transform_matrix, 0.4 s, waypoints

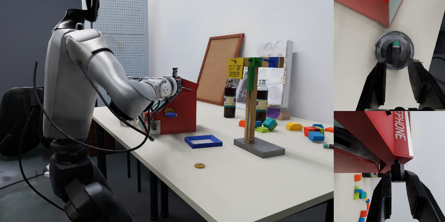R 318 -22 183, 77 64 1, 0 -1 100, 18. L 198 225 76, 14 -51 -85, -96 -29 1, 27. Camera -95 -803 259, 42 89 -19, 91 -42 -1
right matrix: -0.641 0.000 0.767 0.318 0.767 -0.015 0.641 -0.022 0.012 1.000 0.009 0.183; gripper: 0.018
left matrix: 0.251 -0.958 0.141 0.198 -0.809 -0.288 -0.512 0.225 0.531 0.014 -0.847 0.076; gripper: 0.027

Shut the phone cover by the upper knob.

right matrix: -0.641 0.012 0.768 0.312 0.768 -0.006 0.641 -0.021 0.012 1.000 -0.005 0.166; gripper: 0.013
left matrix: 0.251 -0.958 0.141 0.198 -0.810 -0.288 -0.512 0.225 0.531 0.014 -0.847 0.077; gripper: 0.028
